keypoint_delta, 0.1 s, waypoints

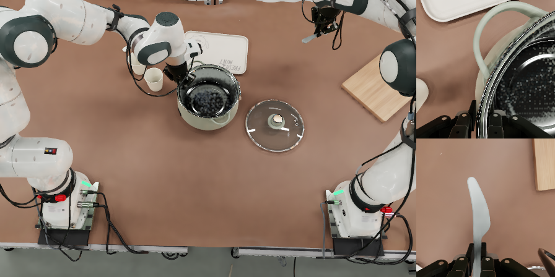R 448 958 891, 0 100 0, 53 -1 -85, 13. L -88 1088 726, 9 100 -2, 91 -9 -41, 19. Camera 1180, 1 91 41, 100 -2 0

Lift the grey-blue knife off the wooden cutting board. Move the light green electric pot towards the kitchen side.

R500500500507500489493500511 L500501498531497485465503515
